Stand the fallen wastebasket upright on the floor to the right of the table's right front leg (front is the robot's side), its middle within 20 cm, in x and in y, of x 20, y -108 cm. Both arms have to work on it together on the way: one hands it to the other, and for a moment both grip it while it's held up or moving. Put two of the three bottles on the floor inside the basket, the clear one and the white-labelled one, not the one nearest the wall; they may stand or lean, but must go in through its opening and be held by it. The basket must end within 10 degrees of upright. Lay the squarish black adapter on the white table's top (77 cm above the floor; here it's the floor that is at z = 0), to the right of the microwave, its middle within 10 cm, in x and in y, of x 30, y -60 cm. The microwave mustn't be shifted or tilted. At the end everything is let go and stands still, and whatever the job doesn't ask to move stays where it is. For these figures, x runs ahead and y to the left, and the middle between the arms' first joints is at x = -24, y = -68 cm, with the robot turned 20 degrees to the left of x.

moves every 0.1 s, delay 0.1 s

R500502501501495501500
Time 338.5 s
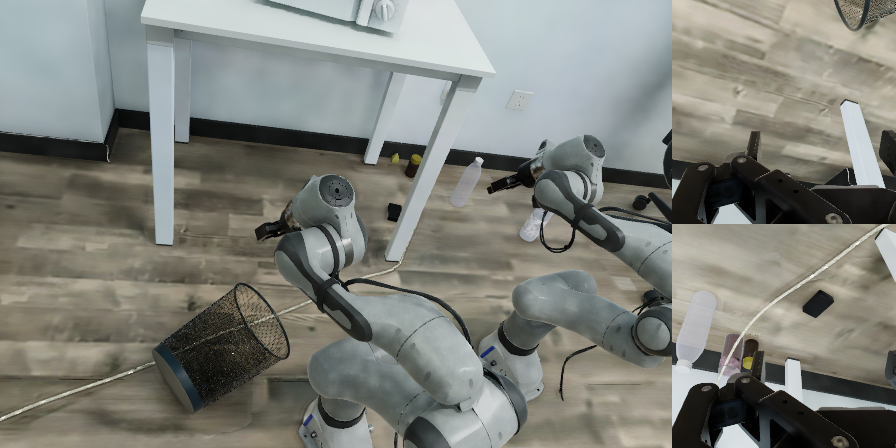C545 R676731541478587543411500455088e730690399 L515732463478587544411500455088e594690334

R499504502501489503500
R499507503501484505500
R498508503502482505500
R498509504502482505500
R498510505502482505500
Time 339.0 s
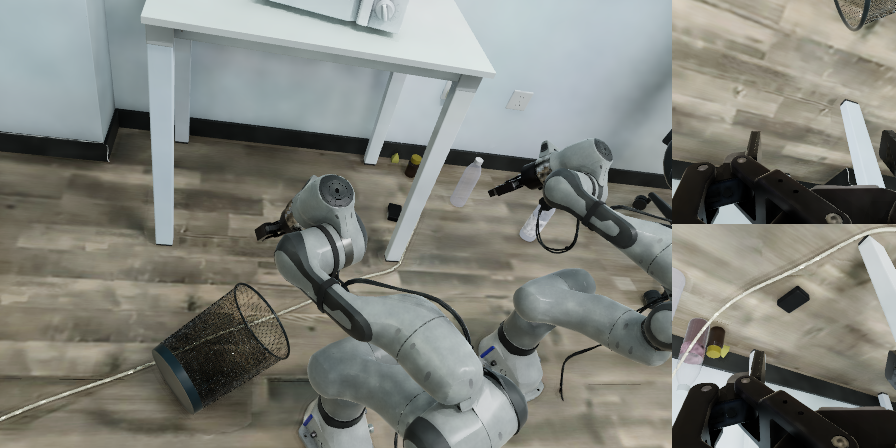C545 R676734542463585539424497435088e737690403 L515732463478587544411500455088e594690334

R498510506502482505500
R498510507502482505500
R497511508501482504500
R495512510501481503500
R493514511501481502500
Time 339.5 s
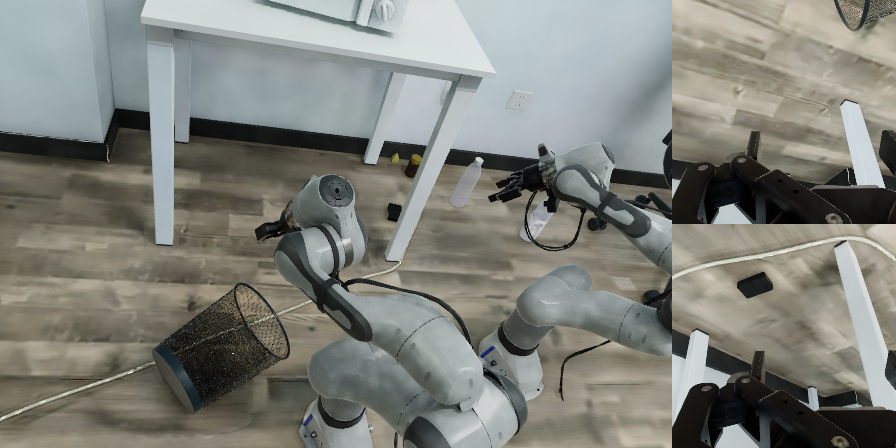C545 R674740545446580526451495413088e749690414 L515732463478587544411500455088e594690334

R492515512501482502500
R492516511500482502500
R491517512500481501500
R489517514500481501500
R488517514501481501500
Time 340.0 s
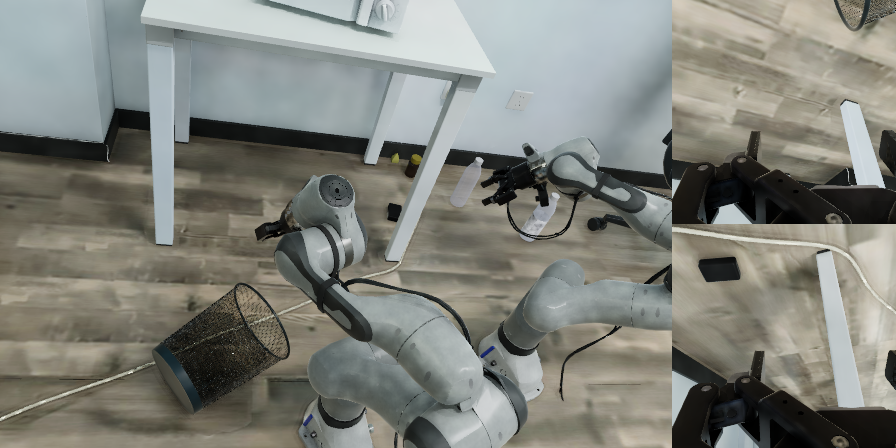C545 R670748550438578507484496401088e756685435 L515732463478587544411500455088e594690334

R488518514501481501500
R488519515500481501500
R487521517500481501500
R485521519500481501500
R485522519500482500500
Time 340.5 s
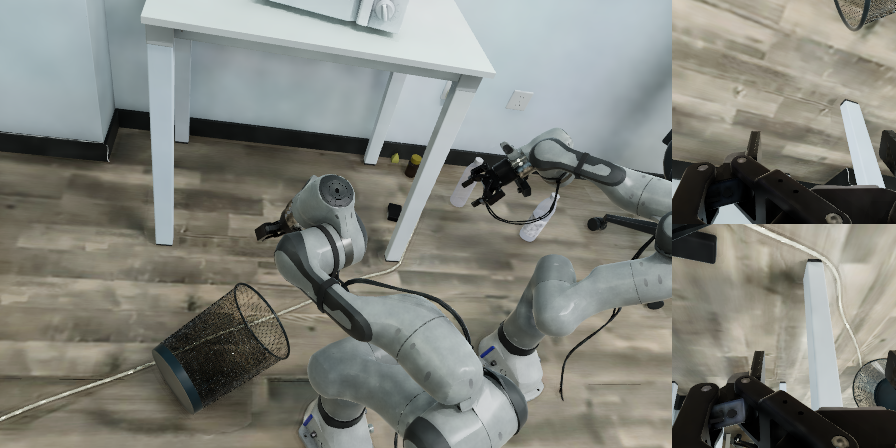C545 R663758557438577486519498402088e756681461 L515732463478587544411500455088e594690334

R486522520500482500500
R485523521500481499500
R485524522500481499500
R484525523501481499500
R485524522501482500500
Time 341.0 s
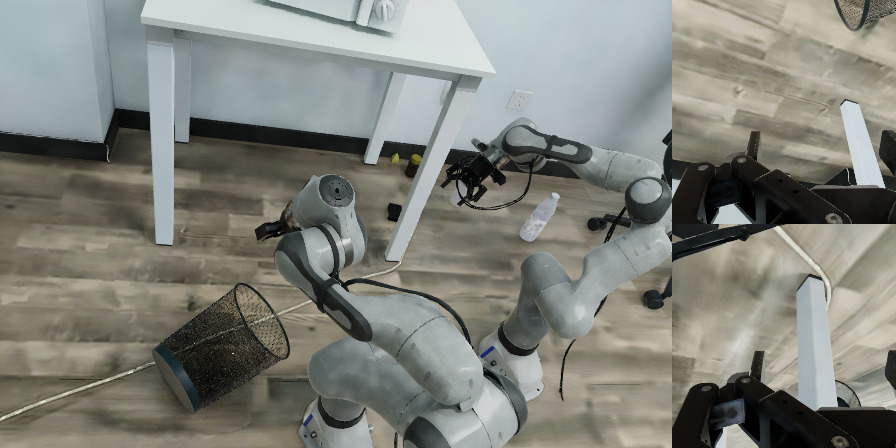C545 R654771567447578467552499414088e748683488 L515732463478587544411500455088e594690334

R492515514500490500500
R493515515500490499500
R491518516501485499500
R487516515499488499500
R486518517499489499500
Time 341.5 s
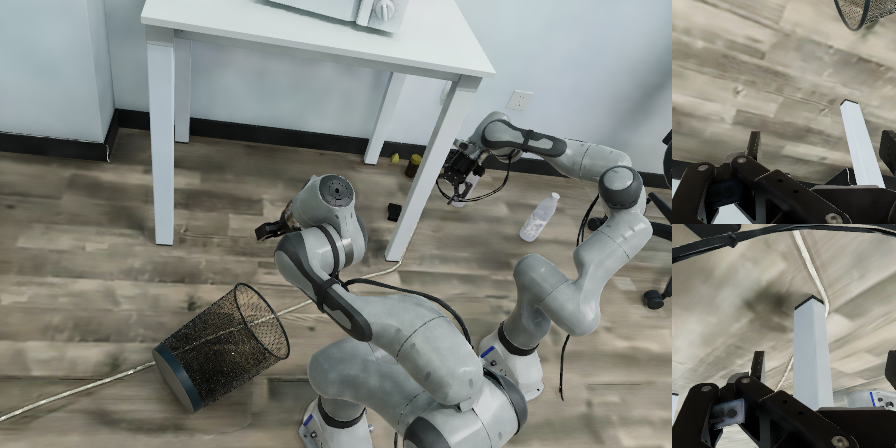C545 R648780575457579456571500430088e741693507 L515732463478587544411500455088e594690334

R493517518501486499500
R491515515500488499500
R486519517500488499500
R491519519501486500500
R491516516500489499500
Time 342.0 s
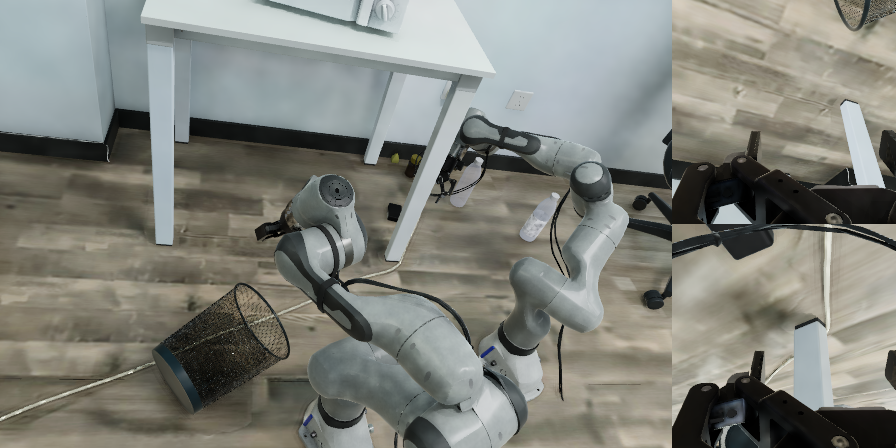C545 R642789582468580448585500448088e730705522 L515732463478587544411500455088e594690334

R487519516500488499500
R489518518501485500500
R491516516500489499500
R489519515500490499500
R493515514501490500500
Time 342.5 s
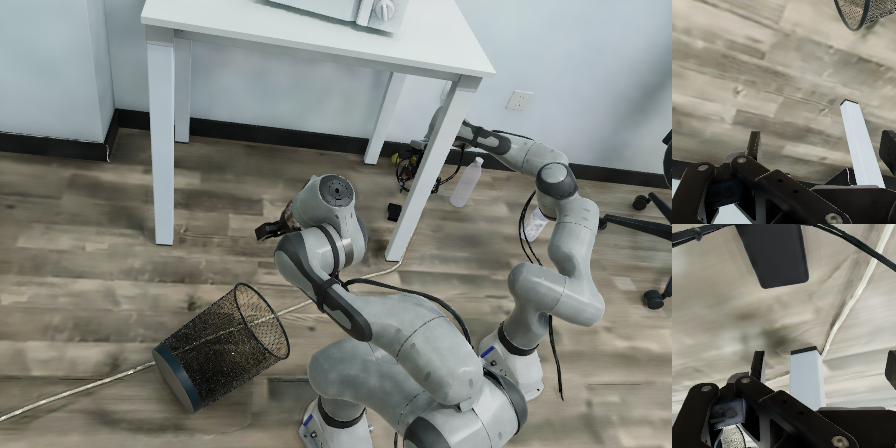C545 R635800590481580443595500468088e714719532 L515732463478587544411500455088e594690334

R493514514500491499500
R492515511500492499500
R495511509500494500500
R499507507500496500500
R500508505
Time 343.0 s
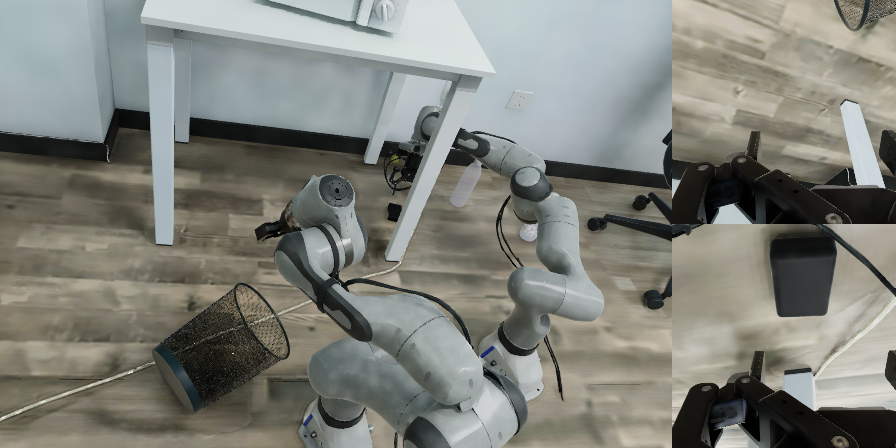C545 R632806595489580441598500482088e700728536 L515732463478587544411500455088e594690334

R498507504501498500500
R498506504501497500500
R499506504
R498507503500497500500
R499505503
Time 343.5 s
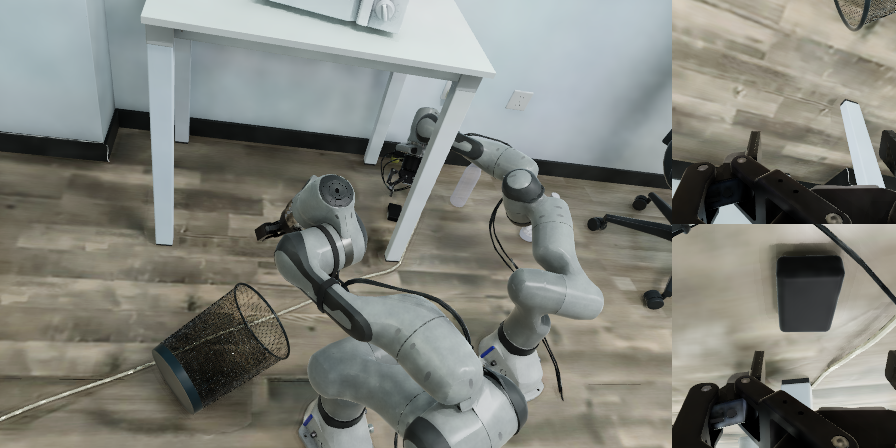C545 R631810596492581442599500486088e696732536 L515732463478587544411500455088e594690334

R500502502
hold
hold
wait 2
R499510499
R498519499
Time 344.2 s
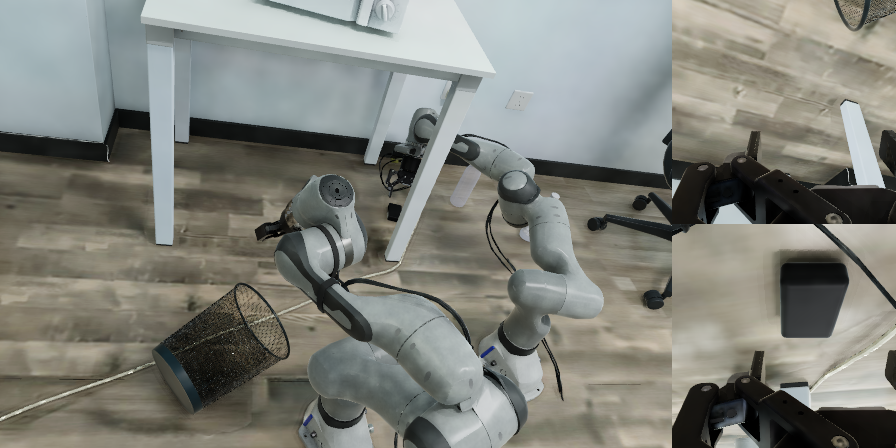C545 R631811597493581442599500488088e693734536 L515732463478587544411500455088e594690334

R496523499
R497512500
R498506501
R498507501
R498511500
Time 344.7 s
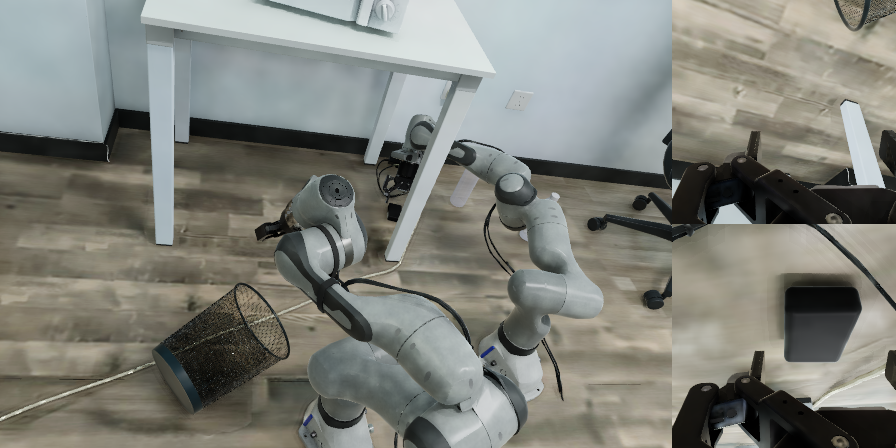C545 R630818596493581441599500488088e693737536 L515732463478587544411500455088e594690334

R498510501
R498507501
R498507501
R498508500
R499507501
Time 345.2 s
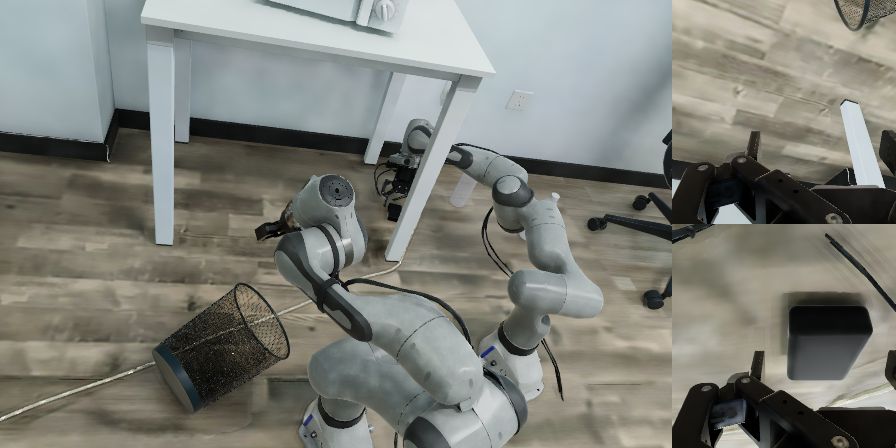C545 R629823596493581441599500488088e692740536 L515732463478587544411500455088e594690334

R499503501
hold
hold
hold
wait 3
R500500500501500499460
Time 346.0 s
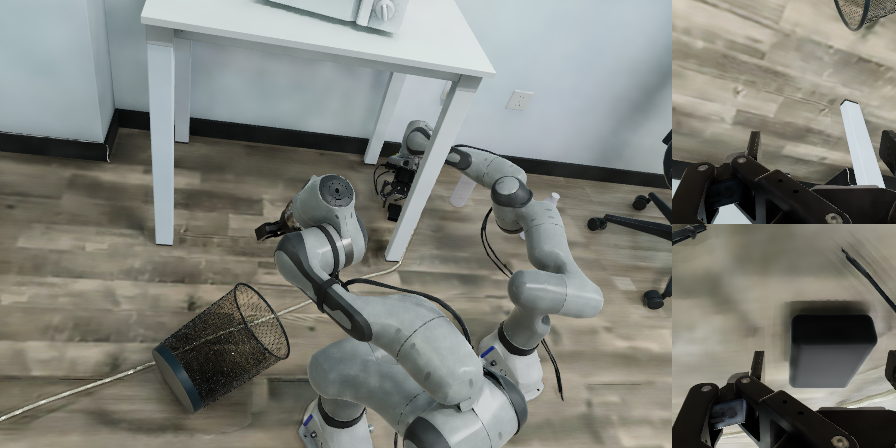C545 R629824596493581442599500488088e691740536 L515732463478587544411500455088e594690334

R500500500501500499460
R500499499500500500460
R501499500500500500460
R501499500500500500460
R499499499500500500460
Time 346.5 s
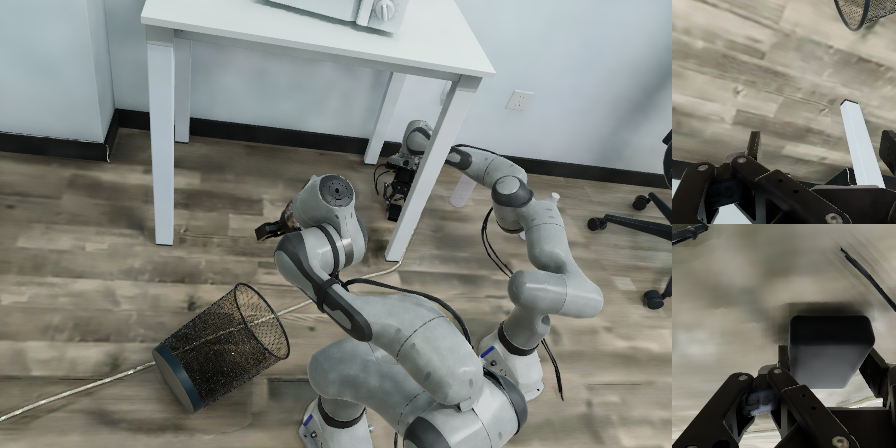C545 R629824596493581442599500488054e692739536 L515732463478587544411500455088e594690334

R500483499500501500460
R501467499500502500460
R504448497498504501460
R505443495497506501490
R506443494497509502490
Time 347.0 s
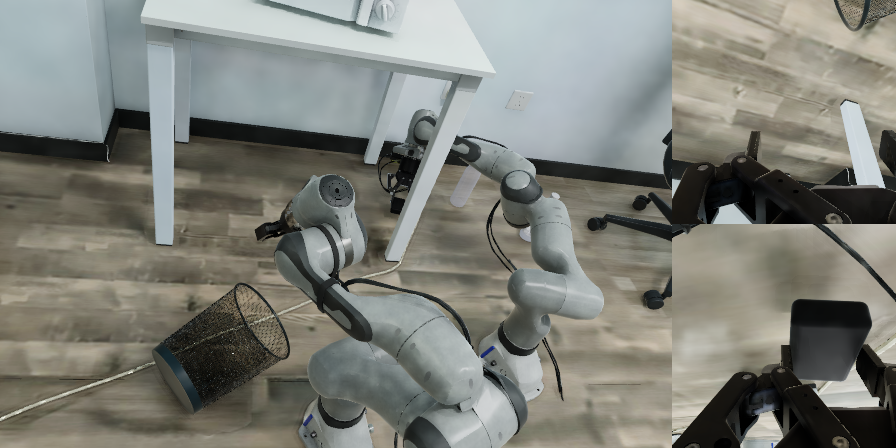C545 R629809596490581442599500483047e697732536 L515732463478587544411500455088e594690334

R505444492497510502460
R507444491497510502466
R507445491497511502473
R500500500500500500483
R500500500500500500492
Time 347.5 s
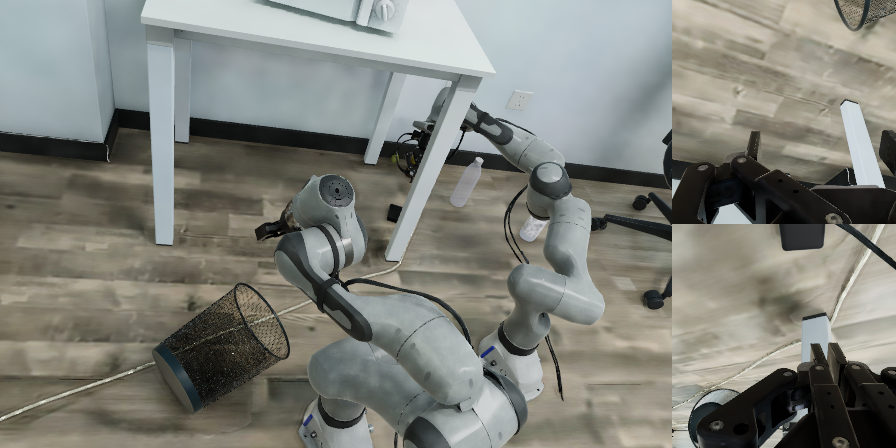C545 R633781593478578441594502467004e709720533 L515732463478587544411500455088e594690334

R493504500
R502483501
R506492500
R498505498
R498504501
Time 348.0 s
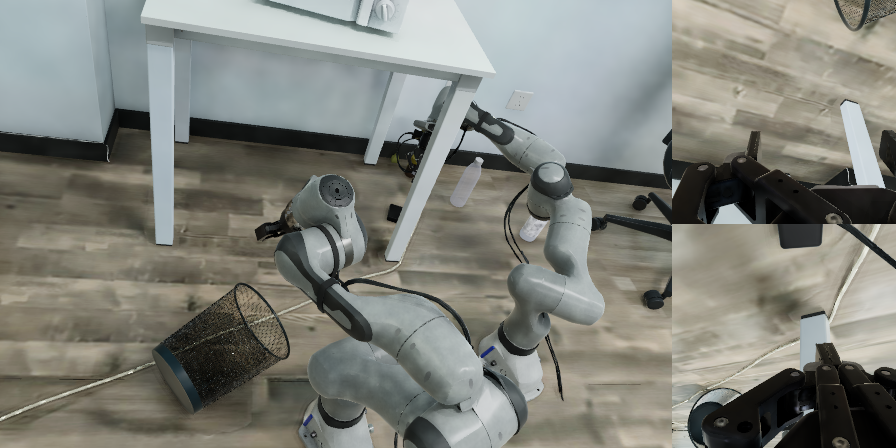C545 R632782593477577441594502467000e710720533 L515732463478587544411500455088e594690334

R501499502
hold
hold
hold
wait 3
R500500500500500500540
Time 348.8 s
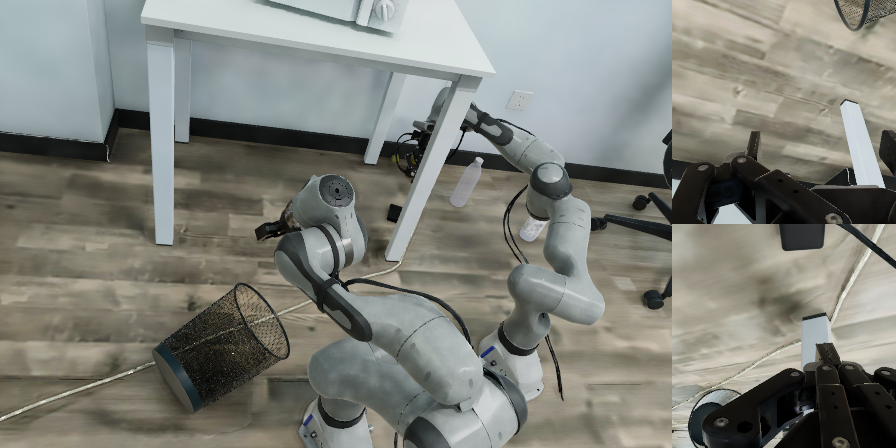C545 R632782593477577441594502466000e709720534 L515732463478587544411500455088e594690334

R500499500500500500540
R499512500501498500540
R497526501501496499540
R494537501501495499540
R494537503502495499540
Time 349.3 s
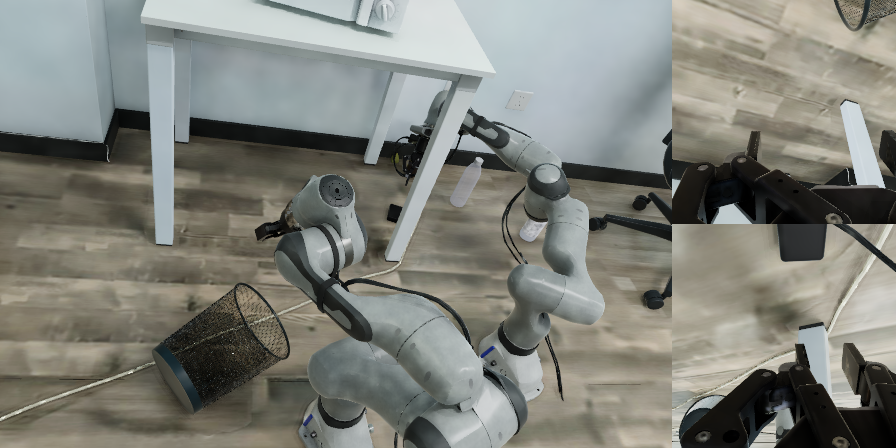C545 R631789593480578441596501470036e708723534 L515732463478587544411500455088e594690334

R496528503502496499540
R498528502500497499538
R497532502499498499529
R497532502499498500520
R497529502500499500511
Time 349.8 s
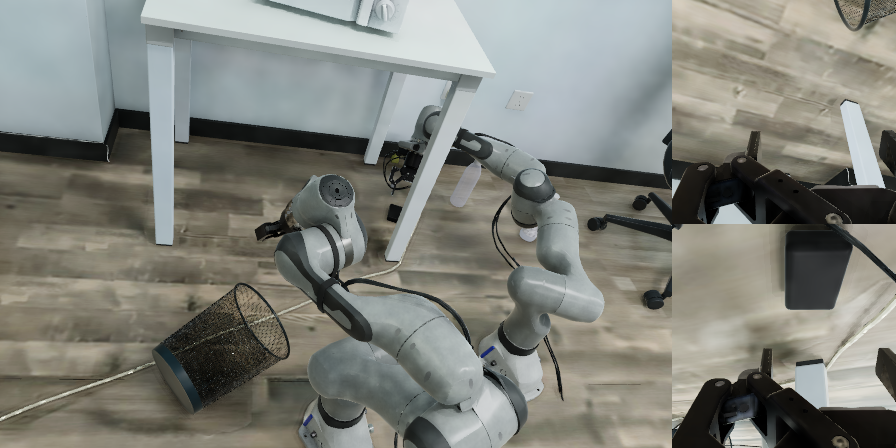C545 R629806593485578440597500477081e702732536 L515732463478587544411500455088e594690334

R500524502
R500523501499500500500
R499520500
R499511501
R500507501
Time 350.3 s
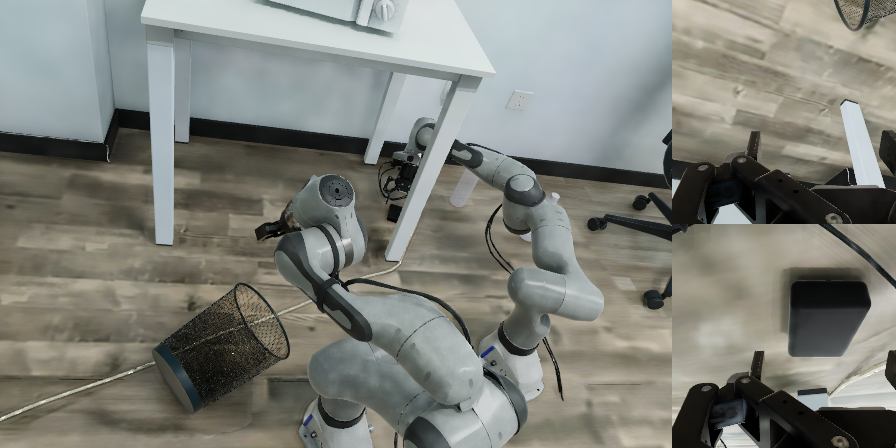C545 R628818593486578439597500477088e699739537 L515732463478587544411500455088e594690334

R501507502
R500510501
R499510500
R499507501
R500506501
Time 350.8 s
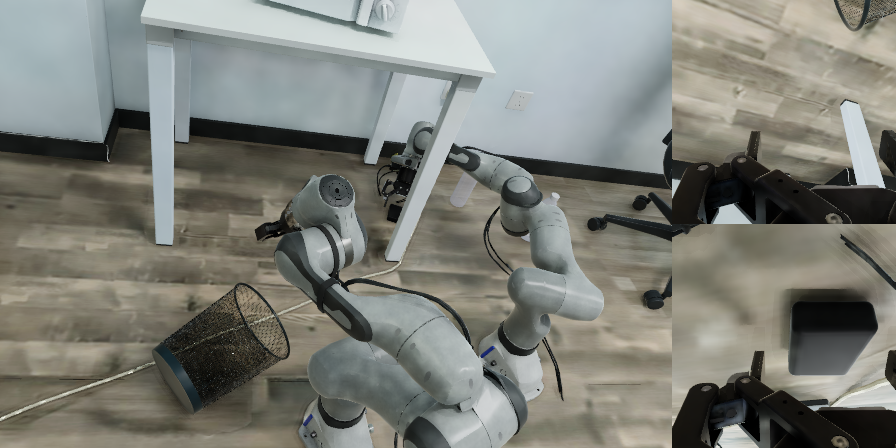C545 R629822594486578439597500477088e698741537 L515732463478587544411500455088e594690334

R500507501
R500506501
R500503501
hold
hold
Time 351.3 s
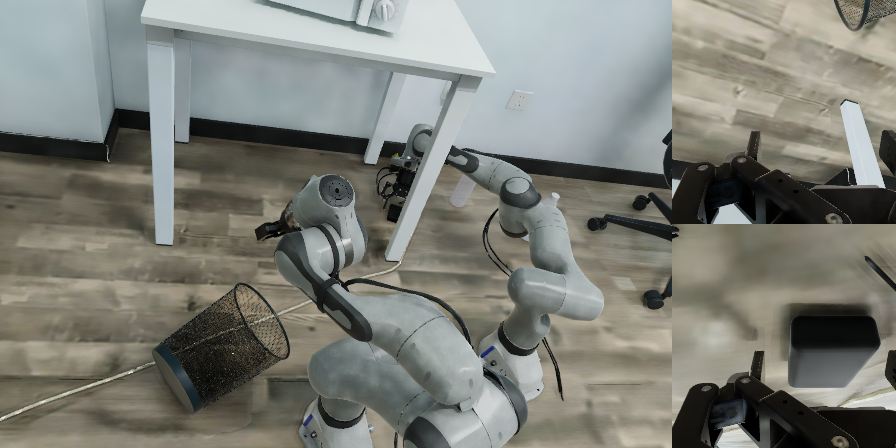C545 R629825594486578439597500477088e698743537 L515732463478587544411500455088e594690334

hold
R499500500500499500460
R500499500500499500460
R500499500500500500460
R501499500500500500460
R500499500500500500460
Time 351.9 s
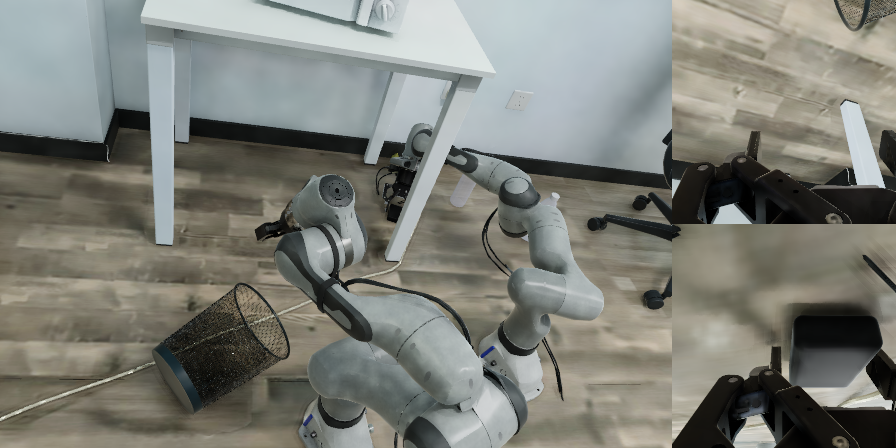C545 R629825594486578439597500478060e697742537 L515732463478587544411500455088e594690334

R499499499500500500460
R500483499500500500460
R501466500500501500460
R502447498500502501460
R503443496499503501490
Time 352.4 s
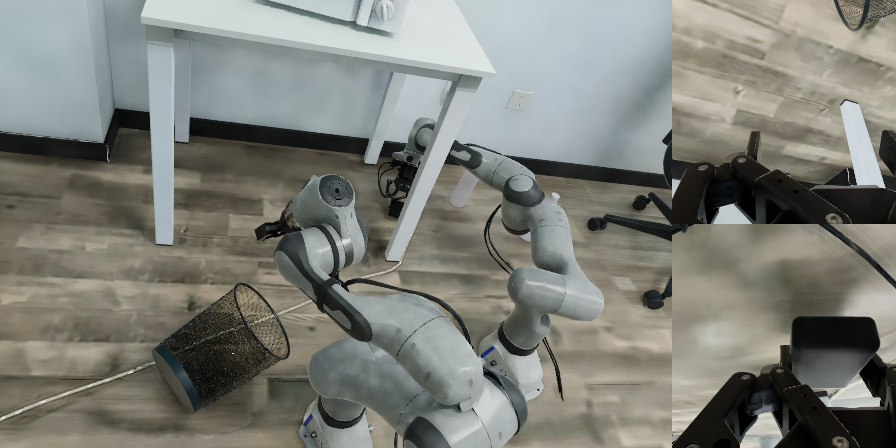C545 R628815594486578439597500477053e700738537 L515732463478587544411500455088e594690334

R504443494498505501490
R505443494498506502490
R505443493499507502490e524470493
R506443492499508502490e525470491
R505443493499508503490
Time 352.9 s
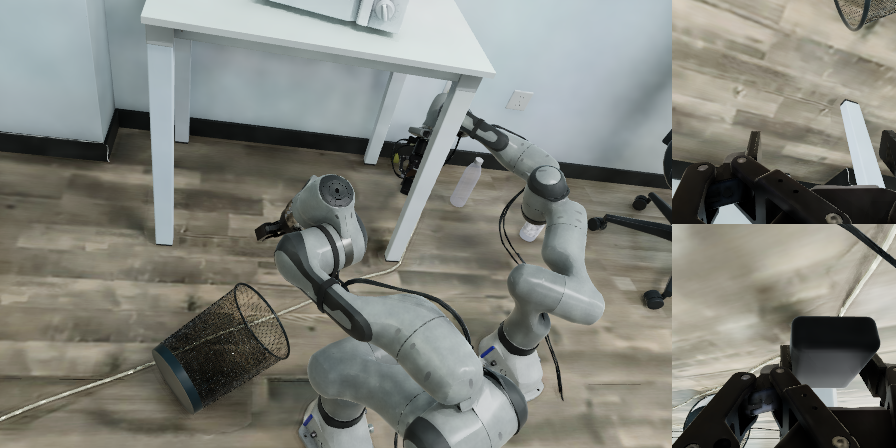C545 R631785592477577440594502467053e711724534 L515732463478587544411500455088e594690334

R505444493498509503490
R507445492497510503490
R507444491498510503490
R508443491498510503490
R507443491498511503490
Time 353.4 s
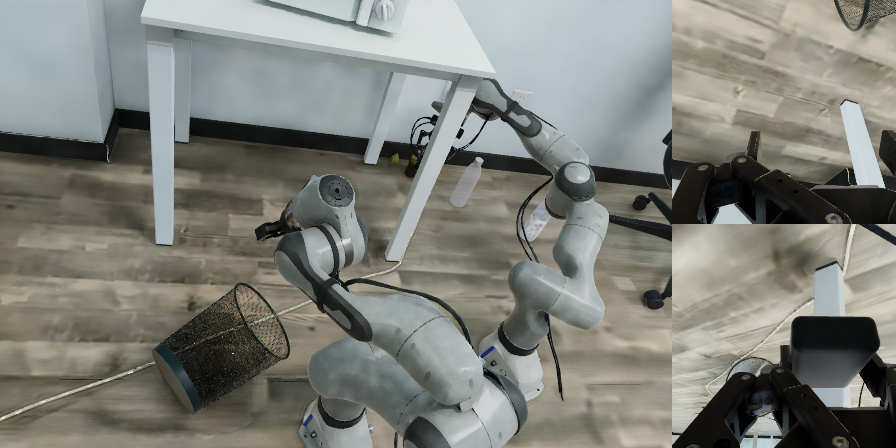C545 R634755589463574443587505450053e722711528 L515732463478587544411500455088e594690334

R507444491498511503490
R507444490499511503490e525486483
R507444490498512503490e524488483
R508444491498512504490
R508445491498512504490
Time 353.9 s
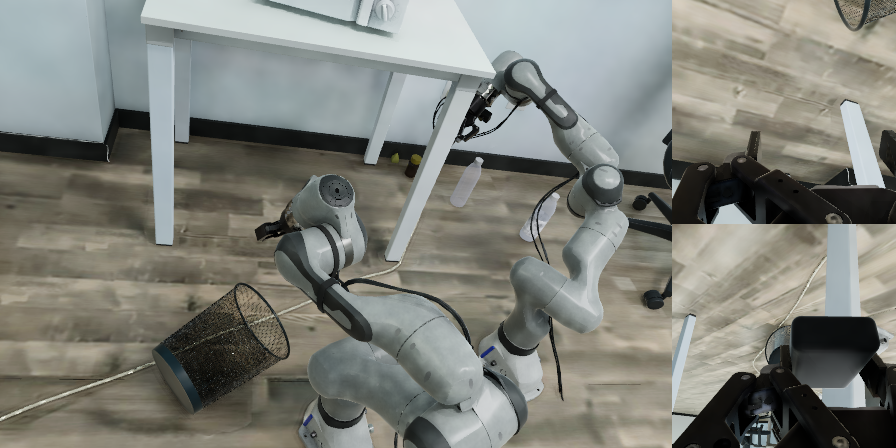C545 R638725585448570451574508433053e733702519 L515732463478587544411500455088e594690334

R507443490499512503490
R507443489499512502490
R508444490498512502490
R507444490498513503490
R507443491498513503490
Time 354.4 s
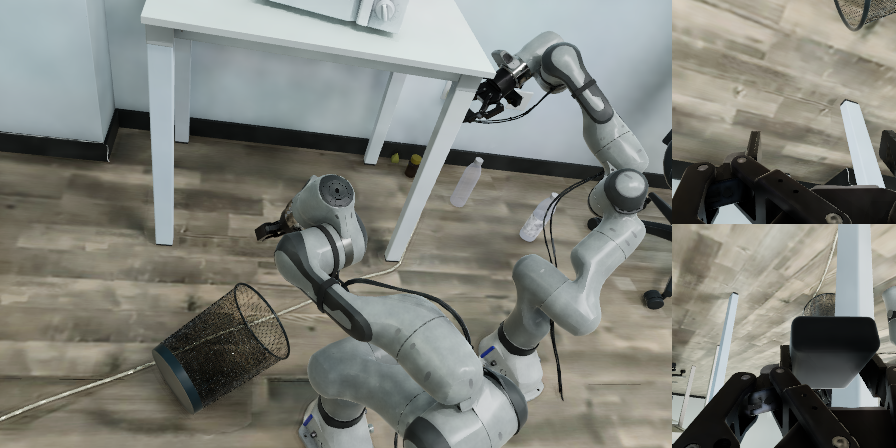C545 R642696580435566462556508418053e739692508 L515732463478587544411500455088e594690334

R508444489499513502490e505487482
R508444489499512501490
R507443490498513501490
R507443490498513501490
R506442487499513500490
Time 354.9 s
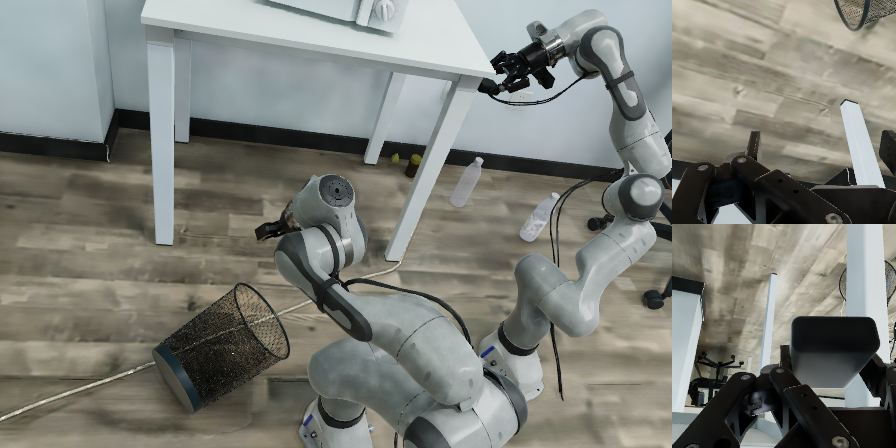C545 R646666575426563477534507406053e740684498 L515732463478587544411500455088e594690334

R506443487499514499490
R501444485498515499490
R497444483498516499490
R487449481498517497490
R480452479498518495490
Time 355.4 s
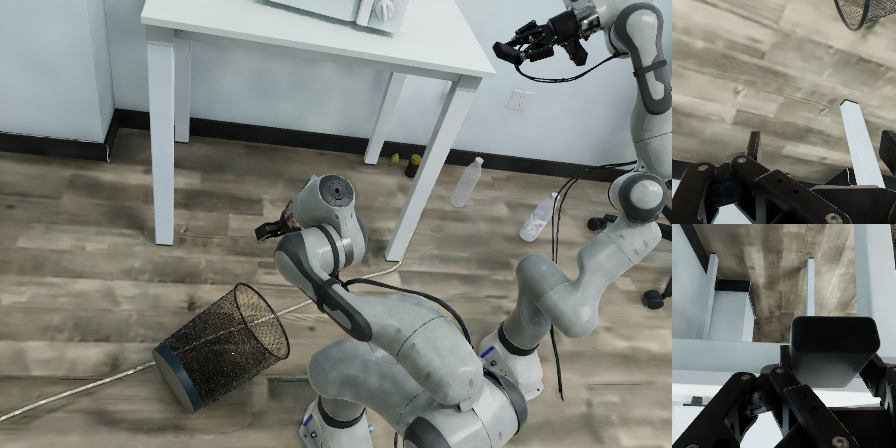C545 R645637568424564497506504400053e731674489 L515732463478587544411500455088e594690334

R474467480498515495490
R474479483498511496490
R476487487498510497490
R485489492499506498490
R481492490499507497490
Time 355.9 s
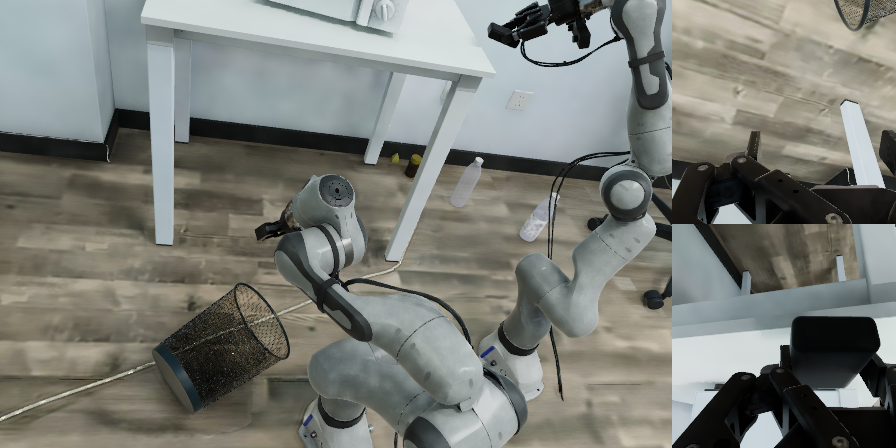C545 R632624559431571513483501402053e715667482 L515732463478587544411500455088e594690334

R476496489498508497490
R468496486499509496490
R477496491500507497490
R481502494499505498490
R483508496498505499490
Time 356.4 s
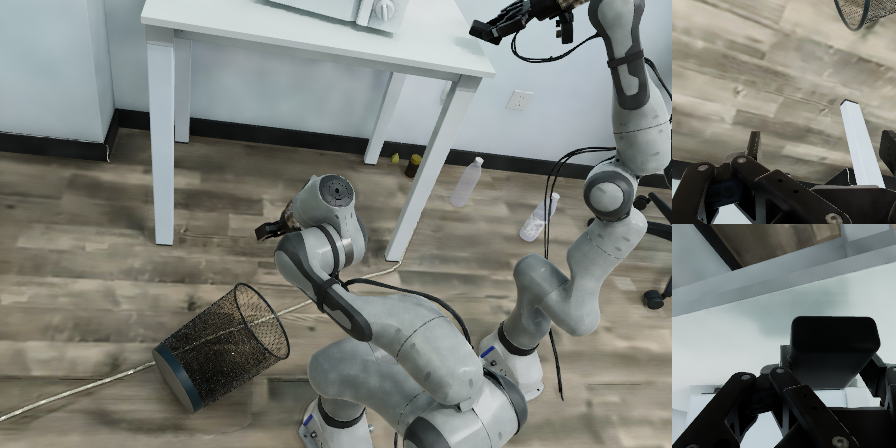C545 R619623554438576520469501405053e703665479 L515732463478587544411500455088e594690334

R476509495499505498490
R480506496501505498490
R489506498
R495507501
R496508502
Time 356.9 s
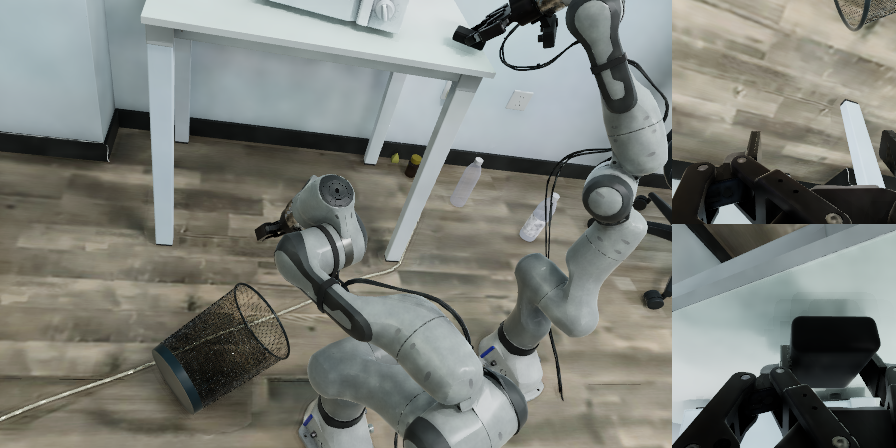C545 R610628552442578524463501407053e701664476 L515732463478587544411500455088e594690334

R495505501500501500490
R495503500
R496503500
R497504501
R497504500
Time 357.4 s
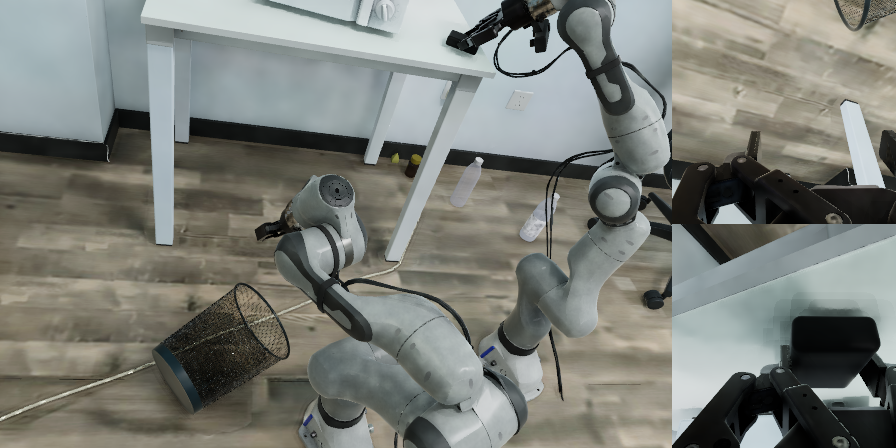C545 R607632552443579524462500407053e704664475 L515732463478587544411500455088e594690334

R498501500
hold
R501498500
R501498500
R501498500
R501498500
hold
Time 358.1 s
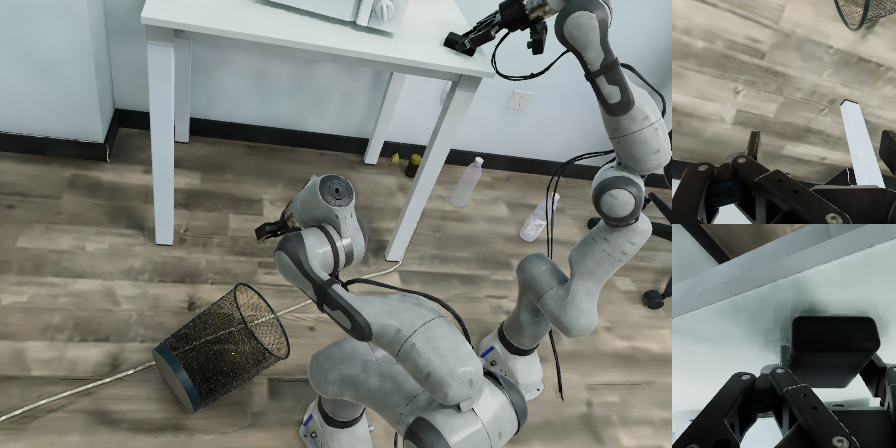C545 R607633553442578524462500407053e706664476 L515732463478587544411500455088e595690335

hold
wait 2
R500500500500500500526 L500503498496499504475
R500500500500500500526 L499505497492498507475
R500499500500500500526 L499508495488496511478
R500500499500500500519 L498508494487496512488
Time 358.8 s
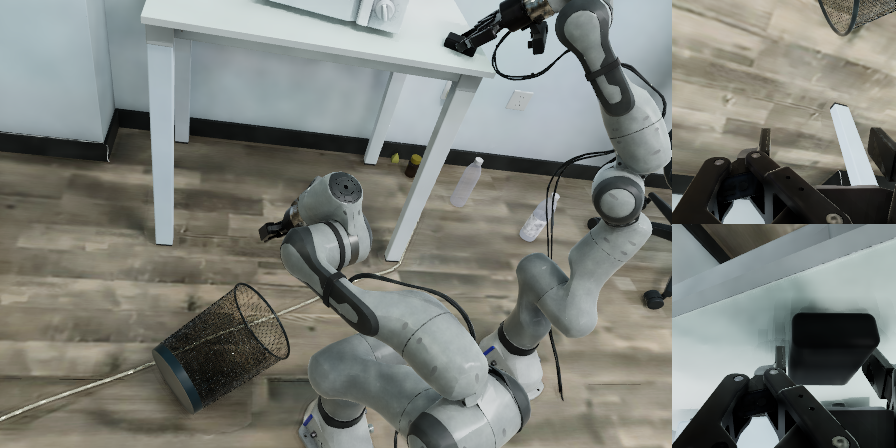C545 R607633553442578524462500407064e705664476 L515734462471588537412491454069e597689336

R500494499500500500510 L498509493486496513500
R501488499 L498509493486496512500
R510480492 L498510494486496512500
R519478486 L498510494486496513500
R526481483 L498510494488497512500
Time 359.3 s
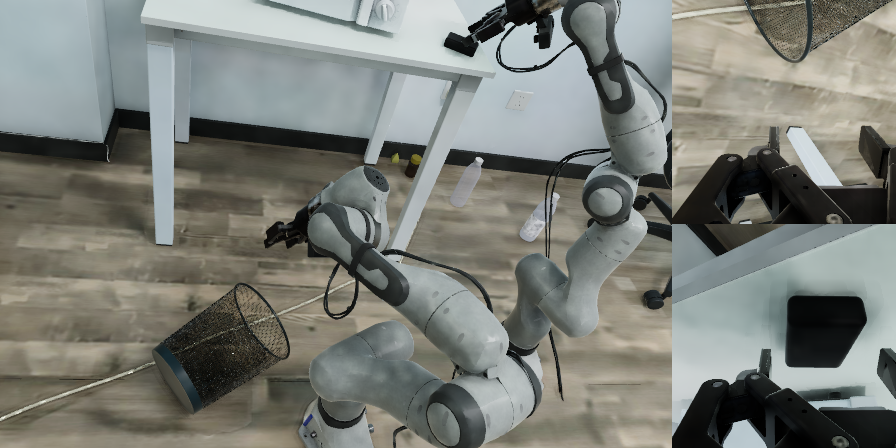C545 R609627551442578524462501408079e701664475 L514739459450586512420459455062e604686344

R527484482 L498511494489497511500
R521488484 L498509495492498508500
R518488486 L499511495490497510500
R517488488 L498514493488497512500
R511491492 L498519492487496514500
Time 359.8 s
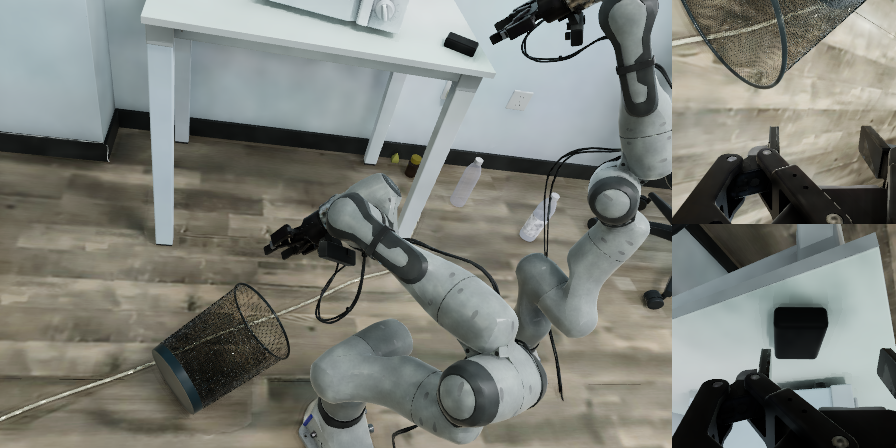C545 R621619543442578524462500407079e703664475 L513744456434575494432437463062e608684351

R503497496 L498519492487496514500
R497502501 L498519491487497514500e501488523
L499519492487497514500e499486526
L499521491488497513500
L499520492488497513500
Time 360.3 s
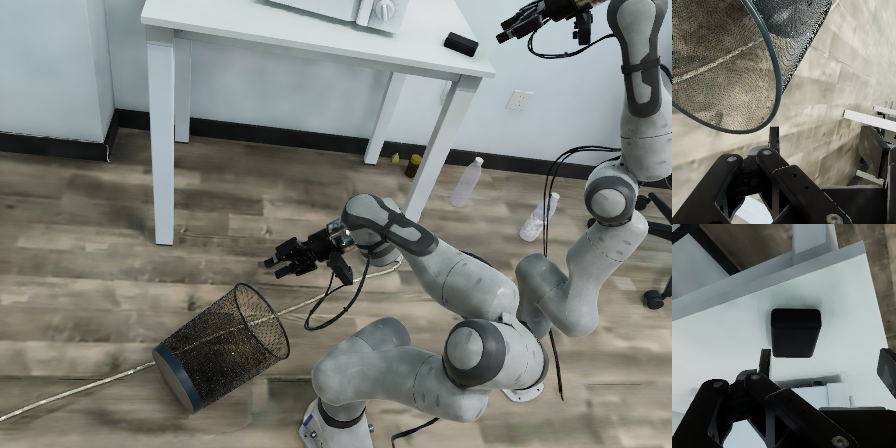C545 R623618542442578524462500408079e702664475 L513755450419553474452415478062e610679363

L499511496493498508500
L499509497494498507500
L499508496493499507500
L500513495493499508500
L499510497495499506500
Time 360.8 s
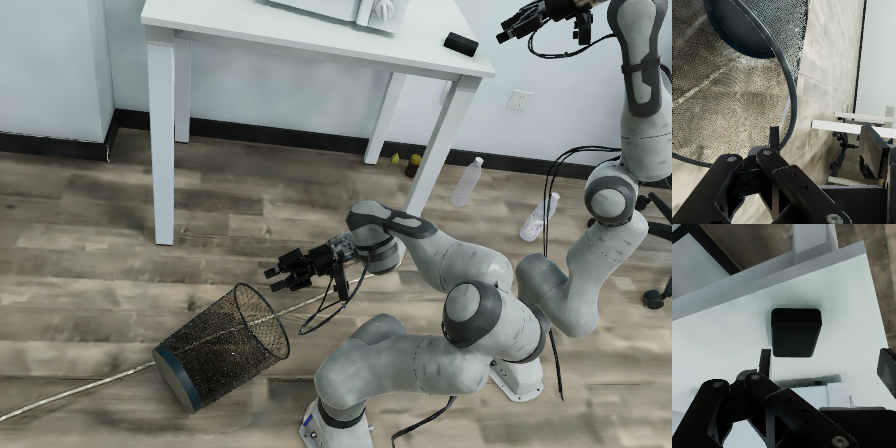C545 R623618542442578524462500407079e702664475 L512762447413535465467406490062e610674377

L499505498496499505500e490491520
L501505499497499505500e488491519
L500506498497499504500
L499505498496499504500
L499505498496499504500
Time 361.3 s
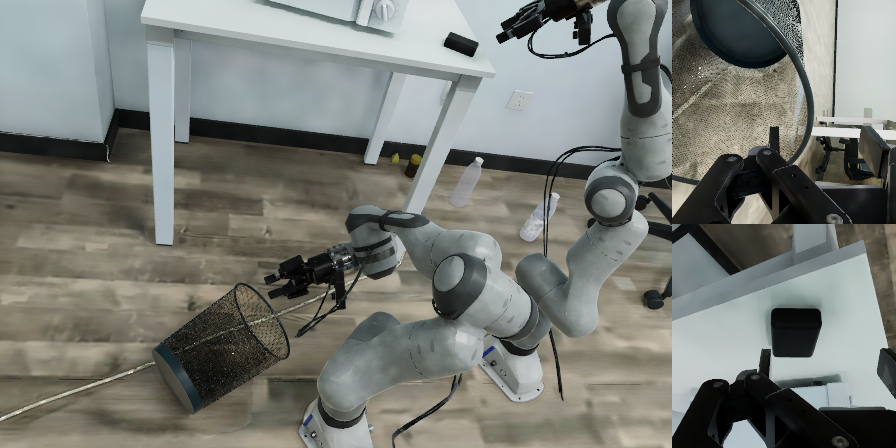C545 R623618542442578524462500407079e702664475 L512766445411525461474403496062e606671386

L500503500498499503500
hold
L500498501
hold
hold
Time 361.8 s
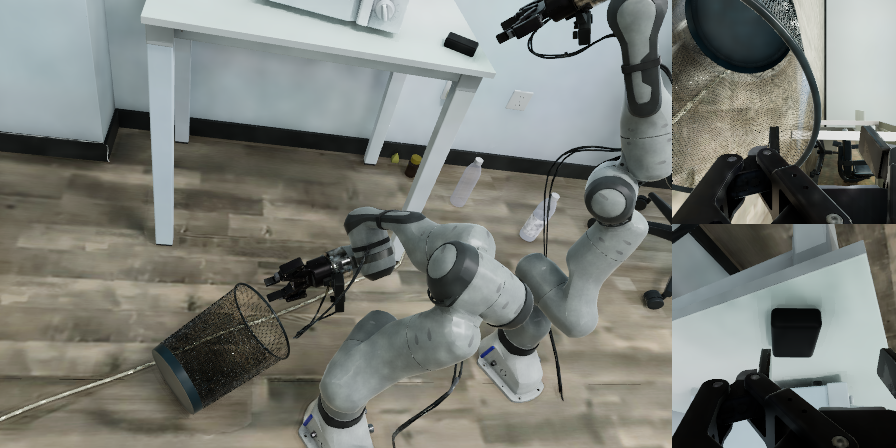C545 R623618542442578524462500407079e702664475 L512767445411522459477403498062e604670391

hold
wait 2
L493501496
L488502492500499500500
L486504490
L492503496
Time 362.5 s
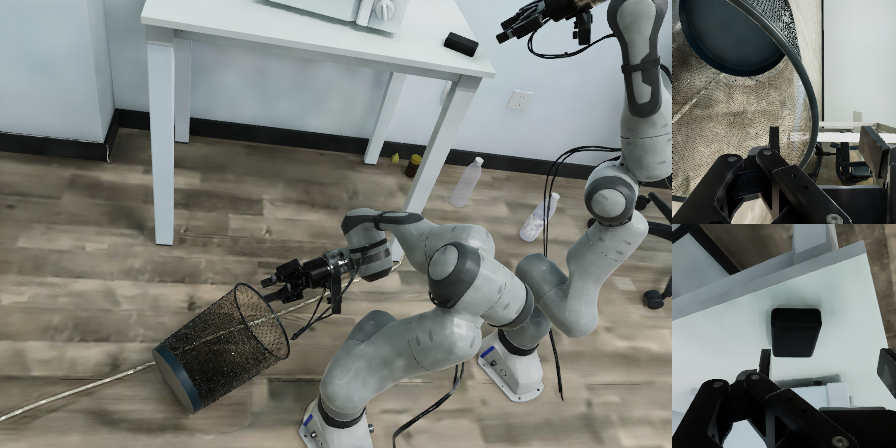C545 R623618542442578524462500407079e702664475 L509767443411521459478403499062e604670391

L494501497500499500500
L494501496
L492502495
L494503497
L493502496e492496503
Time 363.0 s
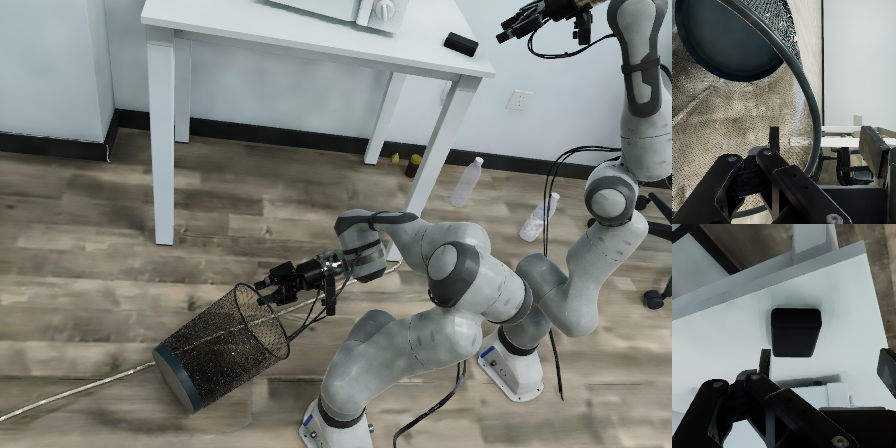C545 R623618542442578524462500407079e702664475 L506767441412521457478402499062e604670392

L493502496501499500500e491496504
L495503497
L498502499
hold
hold
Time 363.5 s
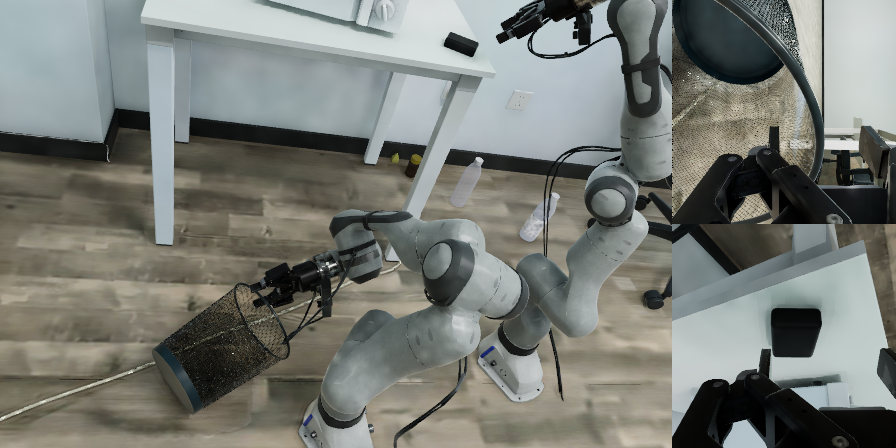C545 R623618542442578524462500407079e702664475 L504768440412521457478402498062e602669393

hold
R500500500500500500476 L500500500500500500460
R500500500500500500476 L500500500500500500460
R500500500500500500479 L500500500500500500460
R500500500500500500489 L500500500500500500460
L500500500500500500462
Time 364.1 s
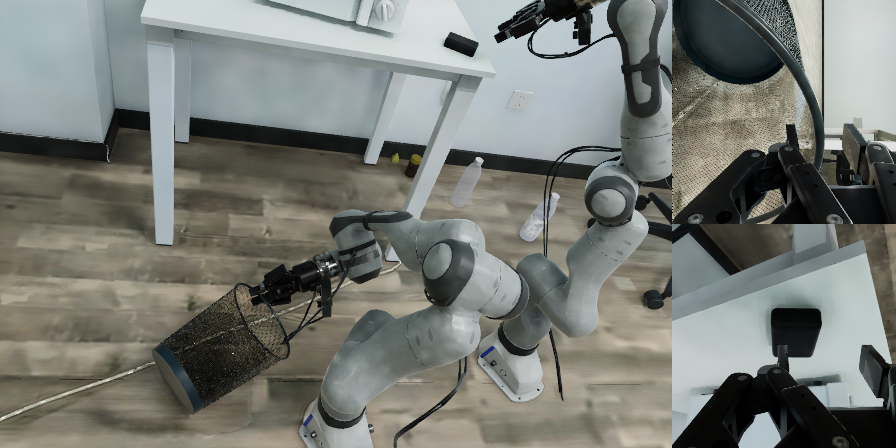C545 R623618542442578524462500407055e702664475 L504768440412521457478402498034e602669393

L500499500500500500472
R508506491496501497500 L500499500500500500482
R515513483493502494500 L500499500500500500492e495498500
R521516477492503492500 L504489501501500498493e505502482
R521517476493504493500 L507479503502501497493
